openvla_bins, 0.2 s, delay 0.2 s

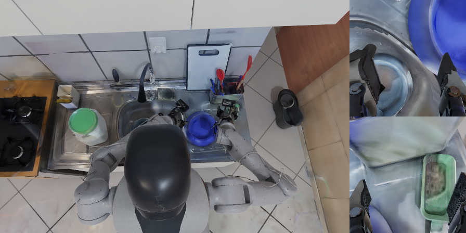R 308 -49 1214, 19 -63 75, 98 17 -11, 95. L 43 10 1200, 48 -15 86, 69 67 -27, 65. Camera 1237, 0 -31 -95

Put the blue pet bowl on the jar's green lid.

138 132 131 125 131 132 203 139 127 128 125 121 130 140
